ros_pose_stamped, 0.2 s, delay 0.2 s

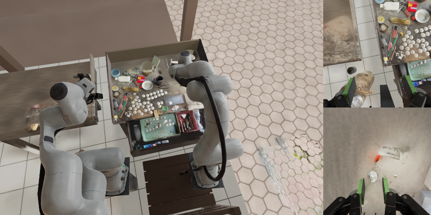R 668 -223 21, 0 0 -100, -97 -26 0, 36. L 344 360 384, 46 0 -89, 0 -100 0, 88. Camera -196 -5 1238, 47 -3 -88, -7 -100 0
right_pose: {position: {x: 0.6676, y: -0.2226, z: 0.0206}, orientation: {x: 0.793, y: -0.610, z: 0.000, w: 0.003}}
right_gripper: {position: 0.0360}
left_pose: {position: {x: 0.3437, y: 0.3597, z: 0.3843}, orientation: {x: -0.972, y: -0.001, z: -0.235, w: 0.000}}
left_gripper: {position: 0.0876}

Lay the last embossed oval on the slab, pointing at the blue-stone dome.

right_pose: {position: {x: 0.6690, y: -0.2225, z: 0.0132}, orientation: {x: 0.792, y: -0.611, z: 0.001, w: 0.001}}
right_gripper: {position: 0.0361}
